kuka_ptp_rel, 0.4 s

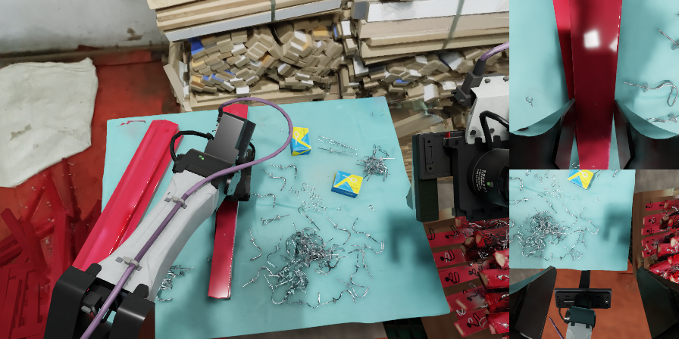R joints -11 85 111 -87 -5 -10, 276 -270 308, 48 0 -88, 1 -100 0, 87. L joints -28 119 91 -39 -6 -16, 406 24 43, 39 -8 -92, -18 -98 1, 39. Camera 148 -5 764, 38 -3 -92, -10 -99 -1

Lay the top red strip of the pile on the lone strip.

L: PTP_REL {A1 -0.10, A2 -0.67, A3 -1.76, A4 0.78, A5 0.01, A6 -0.24}
L: GRIP(26.7)
